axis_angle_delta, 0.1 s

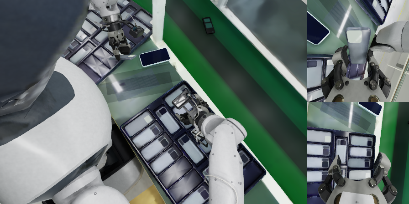R 385 -112 160, 5 68 -73, 98 11 18, 105. L 290 250 143, -20 -65 -73, -74 -39 55, 52. Camera 157 -210 889, 16 25 -96, 83 -56 0

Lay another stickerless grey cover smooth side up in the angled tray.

right position: 1.2 -2.8 -1.1; rotation: -0.98 0.13 -0.17 8.7; gripper: 10.4
left position: -1.1 2.6 -0.9; rotation: 0.77 -0.46 -0.44 9.0; gripper: 4.0
